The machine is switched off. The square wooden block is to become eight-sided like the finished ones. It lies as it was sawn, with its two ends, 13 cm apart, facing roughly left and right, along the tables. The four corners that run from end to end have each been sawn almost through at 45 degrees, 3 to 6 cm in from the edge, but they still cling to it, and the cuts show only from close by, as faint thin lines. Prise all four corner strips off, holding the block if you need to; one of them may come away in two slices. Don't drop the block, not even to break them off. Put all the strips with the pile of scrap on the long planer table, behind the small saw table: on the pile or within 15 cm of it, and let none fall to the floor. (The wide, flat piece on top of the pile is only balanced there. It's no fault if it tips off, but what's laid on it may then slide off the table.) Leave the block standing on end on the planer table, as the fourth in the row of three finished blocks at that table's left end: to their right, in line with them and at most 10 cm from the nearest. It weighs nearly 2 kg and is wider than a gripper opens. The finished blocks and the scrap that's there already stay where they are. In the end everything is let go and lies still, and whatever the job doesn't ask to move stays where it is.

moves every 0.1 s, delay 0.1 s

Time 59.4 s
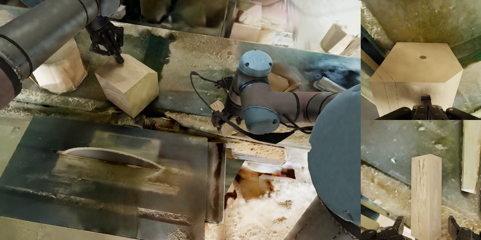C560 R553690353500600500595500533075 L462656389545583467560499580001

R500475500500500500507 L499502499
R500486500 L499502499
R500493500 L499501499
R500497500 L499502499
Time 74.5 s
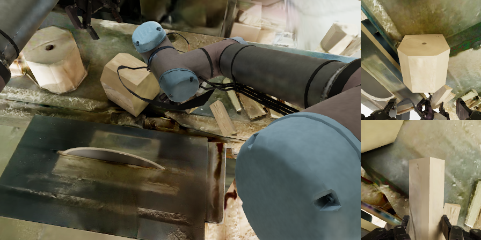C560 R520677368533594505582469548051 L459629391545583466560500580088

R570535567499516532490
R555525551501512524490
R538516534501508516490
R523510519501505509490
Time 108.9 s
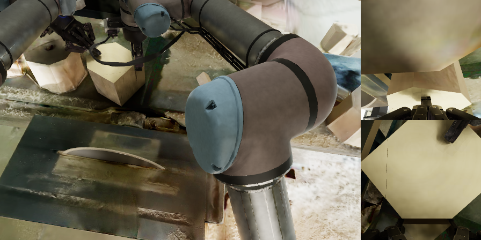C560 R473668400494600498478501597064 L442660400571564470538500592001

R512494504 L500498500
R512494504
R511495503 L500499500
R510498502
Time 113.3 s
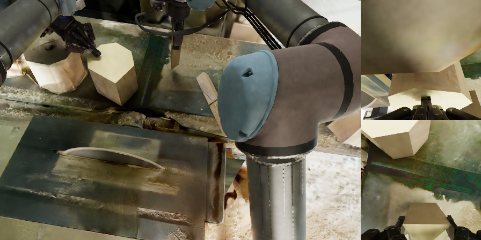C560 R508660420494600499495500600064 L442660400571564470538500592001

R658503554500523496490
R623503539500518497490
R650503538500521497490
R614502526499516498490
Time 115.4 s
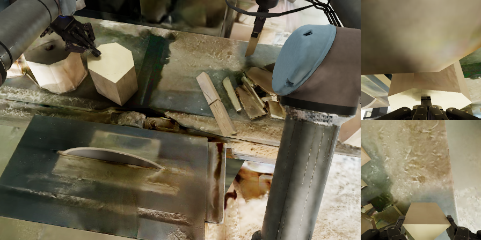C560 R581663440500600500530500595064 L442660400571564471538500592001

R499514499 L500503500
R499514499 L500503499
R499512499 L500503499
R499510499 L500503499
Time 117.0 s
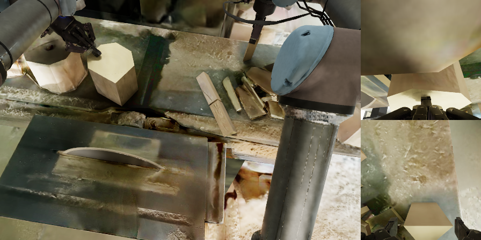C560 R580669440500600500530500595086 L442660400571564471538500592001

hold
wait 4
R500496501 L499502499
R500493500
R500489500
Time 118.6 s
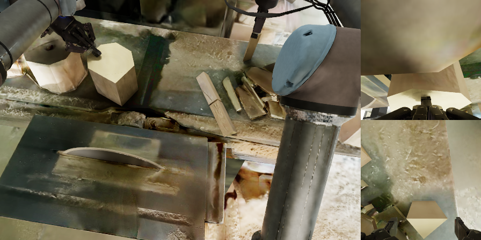C560 R580662440500600500530500595086 L442660400571564471538500592001

R500492500 L499502499
R500493500
R500493500
R500494500
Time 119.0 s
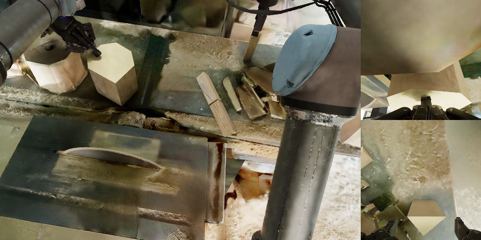C560 R580660440500600500530500595086 L442660400571564471538500592001

R500494500
R500495500 L499502499
R500496500
R500496500
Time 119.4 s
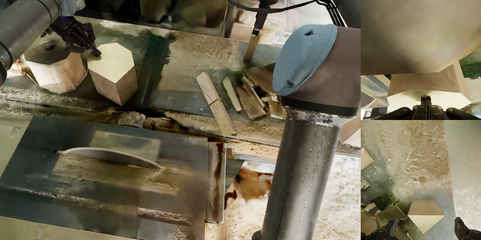C560 R580659440500600500530500595086 L442660400571564471538500592001

R500496500
R500496500 L499502499
R500496500 L499502499
R500496500 L499502499
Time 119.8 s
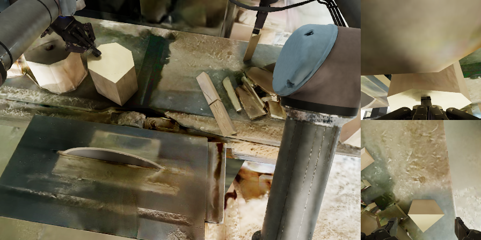C560 R580658440500600500530500595086 L442660400571564471538500592001

R500496500 L499502499
R500496500
R500496500 L499502499
R500498500
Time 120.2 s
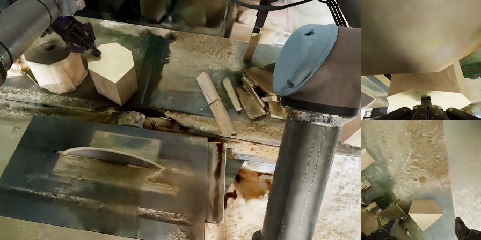C560 R580657440500600500530500595086 L442660400571564471538500592001

hold
L499502499
L499502499
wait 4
R497500499
R487500498500502500500
R472500496500504500500 L499502499
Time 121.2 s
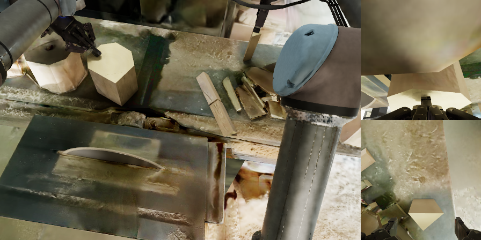C560 R580656440500600500530500595086 L442660400571564471538500592001

R453500492500507500500 L499502499
R434500488500510500500 L499502499
R415500483500513500500
R399500476500516500500 L499502499
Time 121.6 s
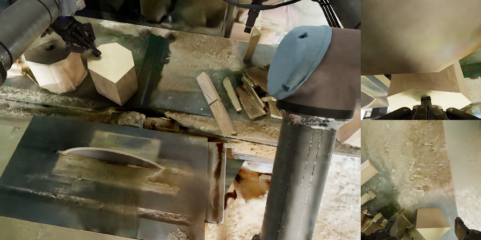C560 R570656438500600500535500594086 L442660400571564471538500592001

R386500469500518500500 L499502499
R375500461500520500500
R402500467500516500500
R397501461500517500500 L499502499
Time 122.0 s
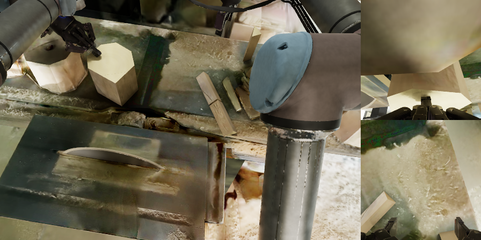C560 R544656432500600500548500588086 L442660400571564471538500592001

R393501454500518500500 L499502499
R382501443500520500500
R406501453500516500500
R403501446500517500500
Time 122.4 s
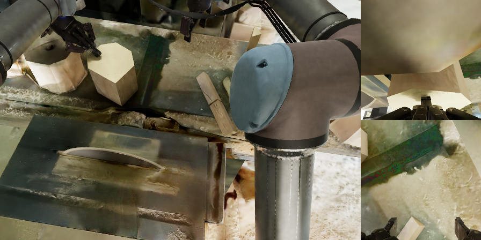C560 R518656421500600500560500580086 L442660400571564471538500592001

R402501440500518500500
R396501431500520500500 L499502499
R394500424500521500500
R420500439500516500500
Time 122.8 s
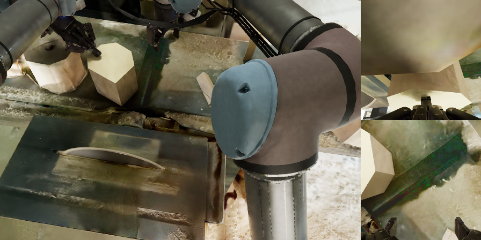C560 R495656407500600500572500570086 L442660400571564471538500592001

R425501439500515500500 L499502499
R432501440500514500500
R435501439500514500500 L499502499
R440501442500513500500
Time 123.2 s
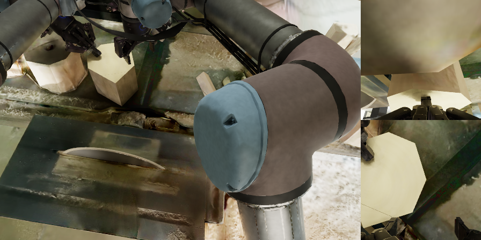C560 R475656392500600500580500559086 L442660400571564471538500592001

R450501450500511500500 L499502499
R464501462500509500500
R477501475500506500500 L499502499
R487501486500503500500 L499502499
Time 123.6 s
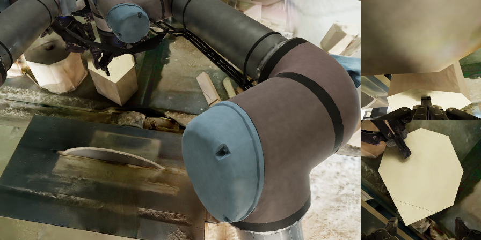C560 R463656380500600500586500551086 L442660400571564471538500592001

R494501493 L499502499
R497501496 L499502499
R499500498
hold
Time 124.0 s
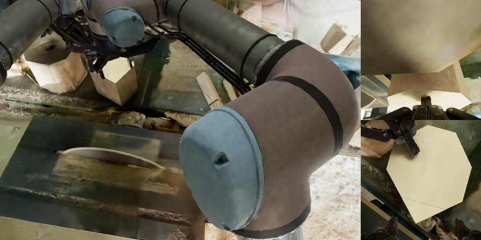C560 R460656377500600500587500550086 L442660400571564471538500592001

L499502499
L499502499
L499502499
R501506500 L499499499
R502511501 L499497499
R503516501 L499497499
R503520501500499500500 L499497499
R504523501 L500497500
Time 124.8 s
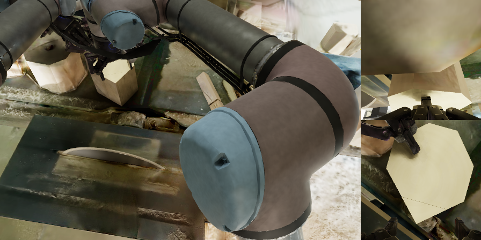C560 R460657377500600500587500550086 L442660400571564470538500592001

R505525501 L500497501
R505525501500498500500 L500497501
R505525501 L500497501
R503520502 L500498501
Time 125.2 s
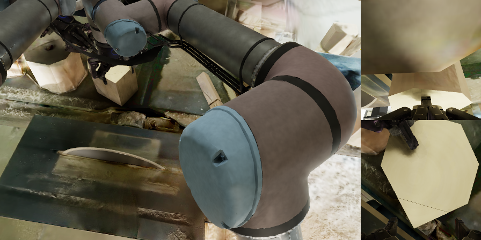C560 R461663377500600500586500551086 L442660400571564470538501592001

R502516503
R500513504
R499511506
R498510506
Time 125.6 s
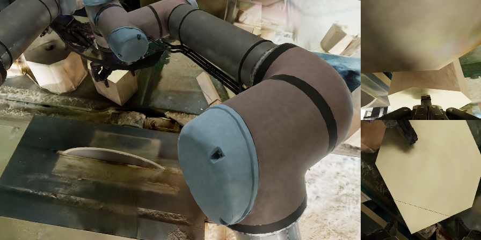C560 R462666377500600501586500551086 L442660400571564470538500592001

R497509507
R497507507
R498506506
R499504505
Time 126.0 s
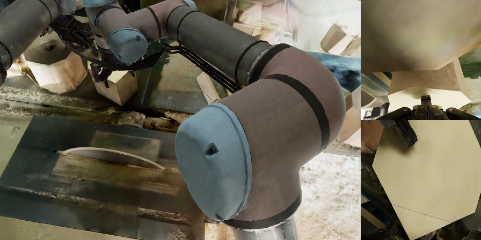C560 R461668378500600500586500551086 L442660400571564470538500592001

R500503503
R500502502500500500490
R500501502500500500490
R500501502500500500484
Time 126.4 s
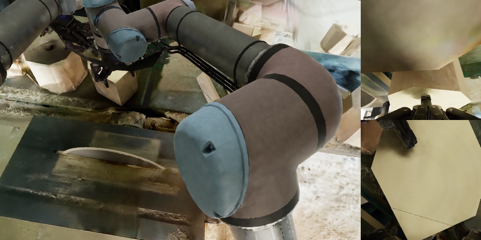C560 R461669379500600500586500551086 L442660400571564470538500592001

R500501502500500500484
R500501501500500500485
R500501500499500500488
R500500499499500500491
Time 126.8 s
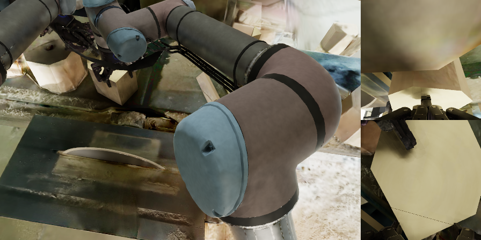C560 R461669380500600501586500551071 L442660400571564470538500592001

R501499498499500500493
R501499498499500500495
R501499498499500500495
R501499499500500500495
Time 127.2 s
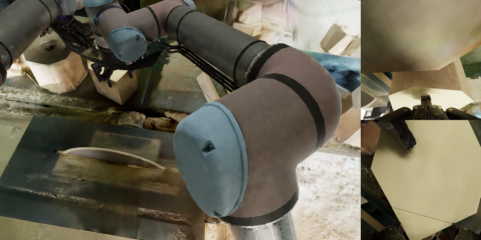C560 R461669379500600500586500551069 L442660400571564470538500592001

hold
hold
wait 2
R500499500500500500460 L500501500
L500503500
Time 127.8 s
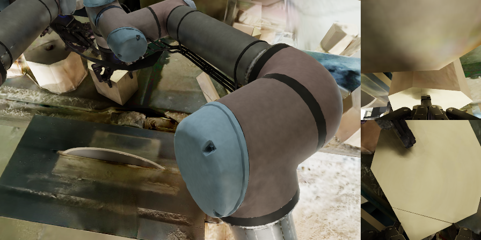C560 R461669379500600500586500551069 L442660400571564470538500592001

R499498499 L500503500
R499498499 L500503500
R499498497501500500490 L500503500
R498498496502500501490 L500502500
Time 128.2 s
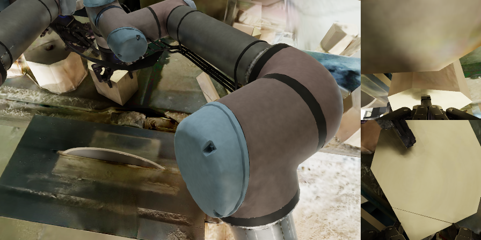C560 R461669379500600500586500551069 L442660400571564471538500592001

R498498494503500501490 L500502500
R497497494503500501490
R497497493504500501490 L500501499
R497496492504500501490 L500500499
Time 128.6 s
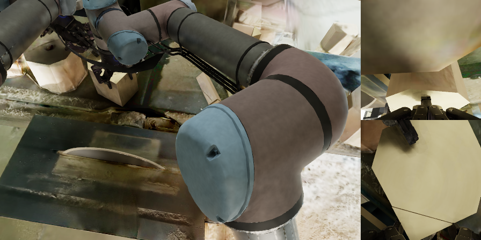C560 R461668378500600501586500552068 L442660400571564471538500592001

R498496491505500501490
R499495490505500501490 L499498500
R500494489505500501490 L499498500
R500500500500500500490 L500500500
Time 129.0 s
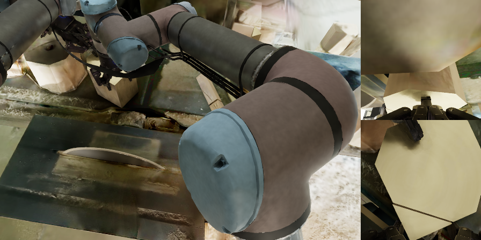C560 R461668376499600505586498551067 L442660400571564470538500592001

R500500500500500500490
R500501502 L500499500
R499501502 L500498500
R499501502 L500497500
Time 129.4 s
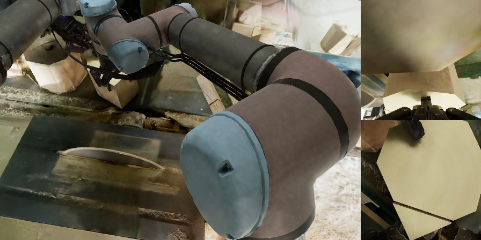C560 R461667375499600506586498551067 L442660400571564470538500592001

R499501501 L500496499
R499501501 L500495499
R499501501 L499494499
R499501501 L499494499
R499501501 L499495500
L499495500
L500496500
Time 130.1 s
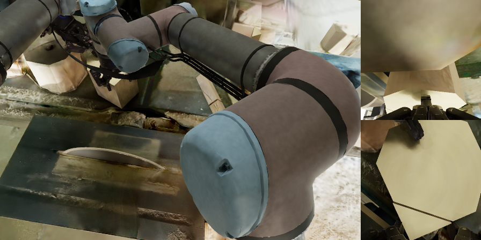C560 R461667375499600505586498551067 L442660400571564470538501592001

L500496501
L500497501
L500498501
hold
hold
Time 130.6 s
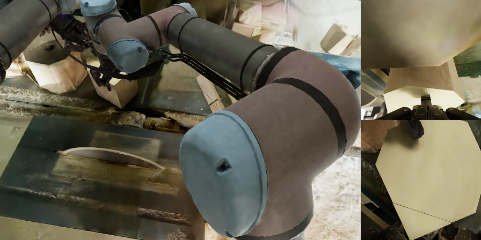C560 R461668375499600505586498551067 L442659400571564470538500592001

hold
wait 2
L501501500500500500540
L502501501500500500540
L502501501500500500540
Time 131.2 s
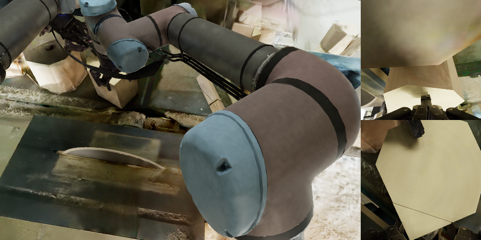C560 R461667375499600505586498551067 L442659400571564471538500592001

L503501502500500500540
L504501502500500499540
L504501502500500499540
L504502502500500499533
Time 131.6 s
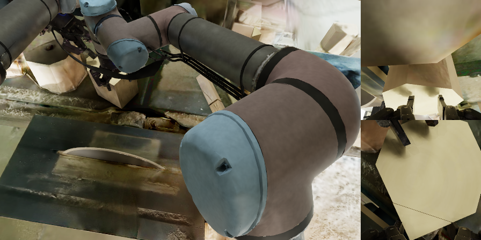C560 R461668375499600505586498551067 L442658400571564471538500592040

L504502502500500500530
L504502503500500500526
L504502503499500500494
L504502503499500500482
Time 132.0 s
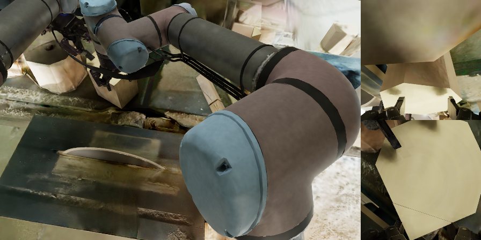C560 R461668375499600505586498551067 L443658401571564471538500592069

L504502502499500500478
L504502502499500500478
L504502502500500500486
L504502502
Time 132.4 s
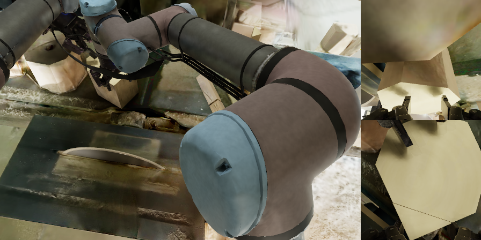C560 R461668375499600505586498551067 L444658402571564470538500592049

L504502502
L504502503
L504502503
L504501503
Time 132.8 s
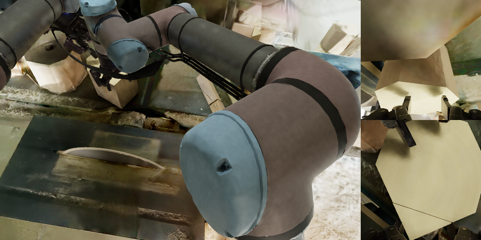C560 R461668375499600505586498551067 L445658402571564471538500592049

L504501502
L503502502
L503502502499500500478
L503502502499500500478
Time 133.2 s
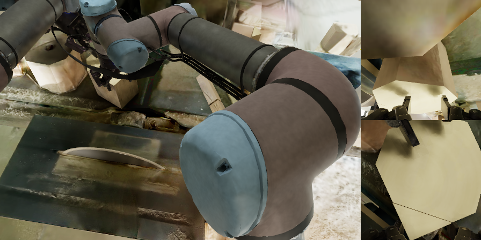C560 R461668375499600505586498551067 L445658403571564471538500592049

L504502502499500500478
L504502502
L504502502500500500485
L504502502
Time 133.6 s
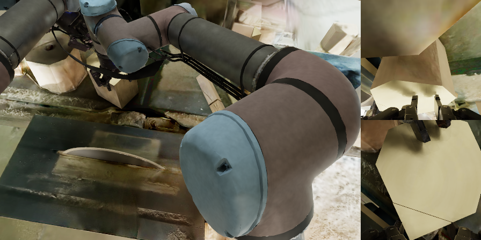C560 R461668375499600505586498551067 L446658403571564470538500592027

L504502502
L504502502
L504502502
L504502502
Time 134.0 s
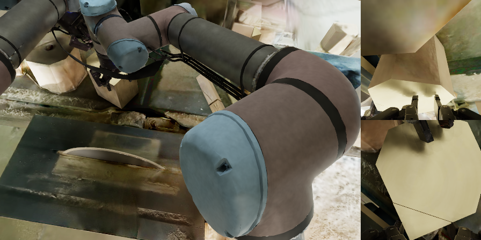C560 R461668375499600505586498551067 L447658404570565471538500592027

L504502503
L504502502
L504502502500500499483
L504502502499500499483
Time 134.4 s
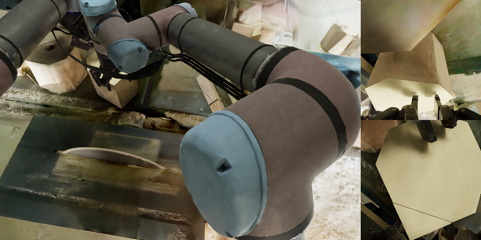C560 R461668375499600505586498551067 L448658404570565471538500592027

L504502502500500499483
L504501502
L504502502500500500490
L504502502
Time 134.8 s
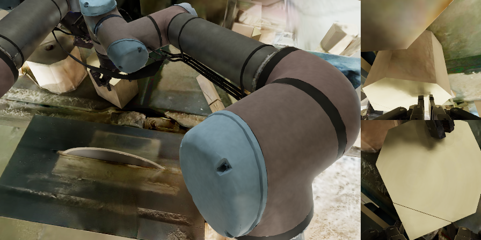C560 R461668375499600505586498551067 L449658405571564471538500592010

L504502503
L504502503
L503502503
L503502502499500500491
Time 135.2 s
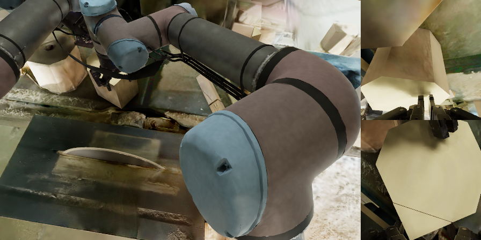C560 R461668375499600505586498551067 L449658405571564471538500592010

L504502502499500500491
L504502502499500500491
L504502502
L504502502500500500495
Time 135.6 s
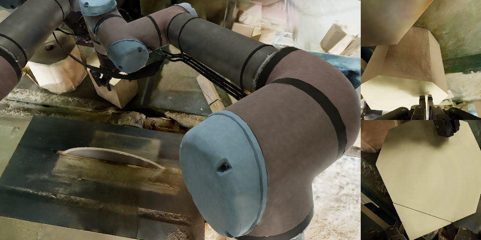C560 R461668375499600505586498551067 L450658406571564471538500592003

L503503501
L502504501
L501504501
L501505500
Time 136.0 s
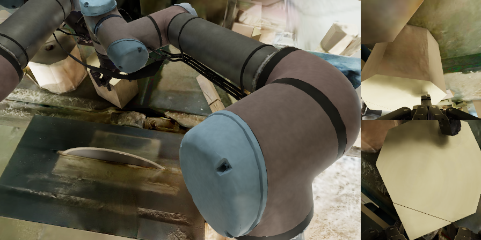C560 R461668375499600505586498551067 L451658406571564471538500592001

L501505499
L500505499
L500506499
L500506499
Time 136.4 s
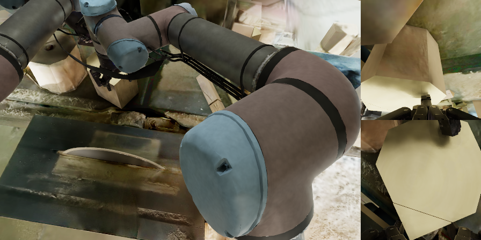C560 R461667375499600505586498551067 L451659406571564471538500592001

L500506499
L500506499
L500506500
L500506500
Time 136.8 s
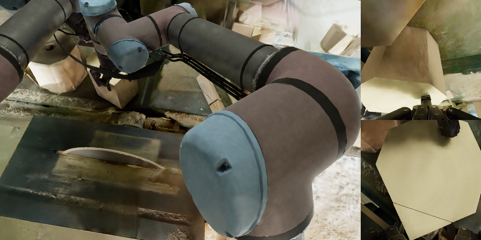C560 R461667375499600505586498551067 L451659406571564471538500592001

L500506500
L500506500
L500505500
L500505499
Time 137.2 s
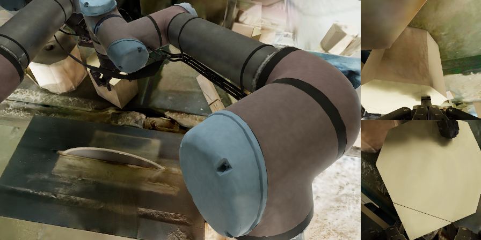C560 R461667375499600505586498551067 L451660406571564471538500592001

L500505499
L500500500
hold
L500499500
L500498501
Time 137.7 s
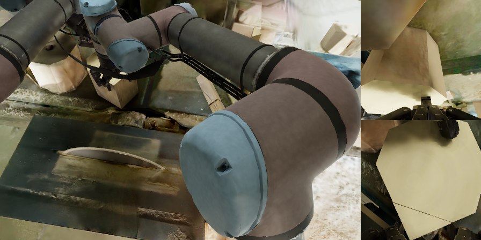C560 R461667375499600505586498551066 L451660406571564471538500592001

L500498501
hold
hold
hold
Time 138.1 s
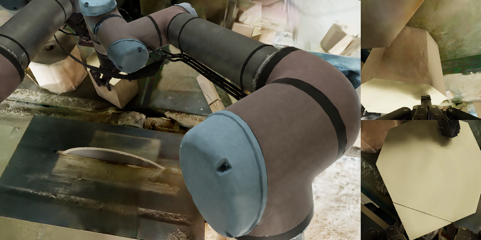C560 R461667375499600505586498551066 L451660407571564471538500592001

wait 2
L500502500
L500503500
L500504500
L500504500
L500503500
L500503500
L500503499
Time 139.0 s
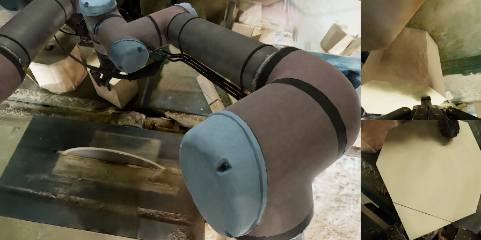C560 R461667375499600505586498551066 L451660407571564471538500592001

L500503499
R500500499 L500503499
R500500498 L500503499
R500500498501500500490 L500503500
R500500497 L499503500
R500500496 L499503500
R500500496 L499503500
R500500496501500500490 L499503500
R500500496 L499503500
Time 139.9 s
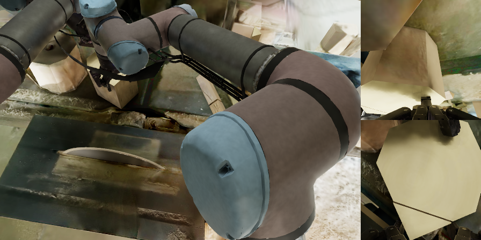C560 R461668375499600506586498551066 L451660407571564471538500592001

R500499496502500500490 L499503500
R500499495 L499503500
R500499495 L499503500
R500499496 L499503500
